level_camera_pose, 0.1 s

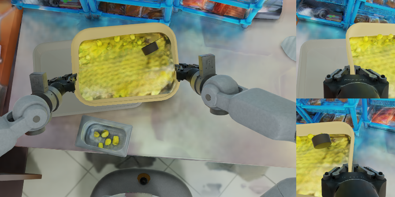R 101 1203 363, -31 80 51, 95 22 22, 13. L -253 1205 330, 21 79 58, 98 -21 -7, 13. Camera 1353, 0 98 20, 100 0 0
R525801341469580551595522522013 L437801332521579558598479493013

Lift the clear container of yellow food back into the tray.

R520801341469581550595522524000 L432802332520579558598479495000
